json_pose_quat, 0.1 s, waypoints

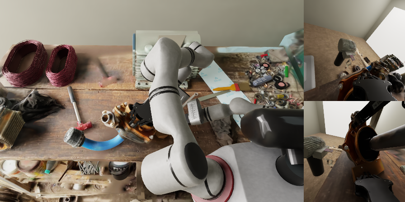R 315 248 36, 3 86 -51, 97 9 22, 7. L 237 351 180, -48 66 -59, 44 75 49, 11. Camera -135 280 780, 62 1 -78, 1 -100 0
{"right": {"position": [0.315, 0.248, 0.036], "rotation": [0.295, -0.542, -0.678, -0.400], "gripper": 0.007}, "left": {"position": [0.237, 0.351, 0.180], "rotation": [0.319, -0.132, -0.880, -0.325], "gripper": 0.011}}

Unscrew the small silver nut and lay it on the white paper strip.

{"right": {"position": [0.310, 0.246, 0.033], "rotation": [0.289, -0.543, -0.683, -0.395], "gripper": 0.008}, "left": {"position": [0.237, 0.351, 0.181], "rotation": [0.229, 0.092, -0.885, -0.395], "gripper": 0.000}}
